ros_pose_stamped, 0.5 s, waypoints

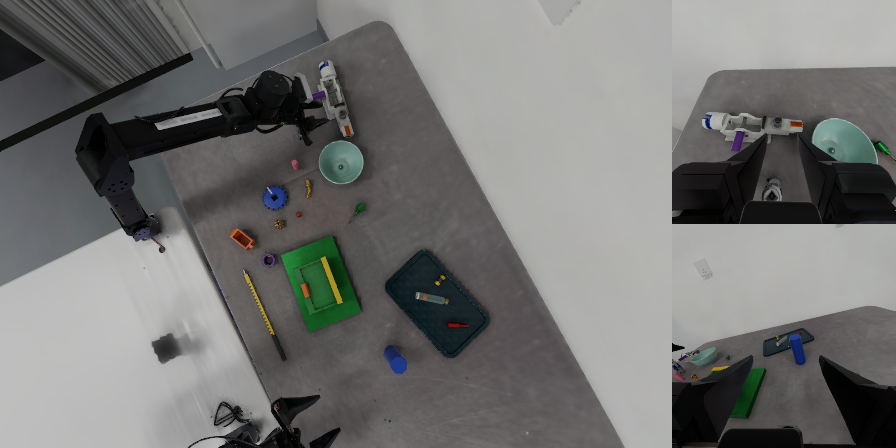R 238 -296 179, 99 6 -12, 3 -96 -27, 86. L 553 329 122, 78 -12 -62, -12 -99 4, 38. Camera 413 -17 936, 5 10 -99, 88 -47 0
right_pose: {position: {x: 0.2384, y: -0.2965, z: 0.1790}, orientation: {x: -0.745, y: 0.078, z: -0.653, w: 0.111}}
right_gripper: {position: 0.0864}
left_pose: {position: {x: 0.5528, y: 0.3291, z: 0.1218}, orientation: {x: 0.899, y: -0.046, z: 0.434, w: 0.043}}
left_gripper: {position: 0.0381}

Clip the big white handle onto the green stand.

left_pose: {position: {x: 0.6021, y: 0.3316, z: 0.0798}, orientation: {x: 0.911, y: -0.084, z: 0.401, w: 0.034}}
left_gripper: {position: 0.0370}
